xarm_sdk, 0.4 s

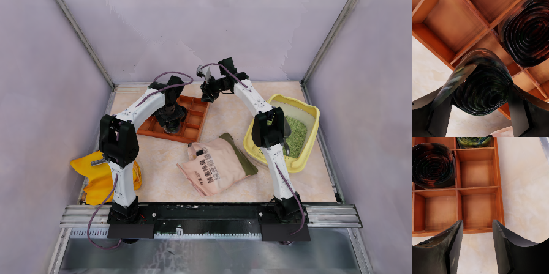R 544 10 132, 24 81 -54, 96 -29 -1, 39. L 406 169 109, 29 25 -92, 56 -83 -5, 65. Camera -117 -26 874, 50 3 -87, 0 -100 -4
right.set_servo_cartesian([543.5, 10.4, 131.8, -178.8, -57.2, 72.3])
right.set_gripper_position(376)
left.set_servo_cartesian([406.3, 168.7, 108.9, -177.0, -22.3, 32.8])
left.set_gripper_position(628)

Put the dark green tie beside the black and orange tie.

right.set_servo_cartesian([543.6, 10.4, 132.0, -178.8, -57.2, 72.3])
right.set_gripper_position(379)
left.set_servo_cartesian([452.5, 238.6, 119.6, -177.7, -23.9, 31.4])
left.set_gripper_position(232)
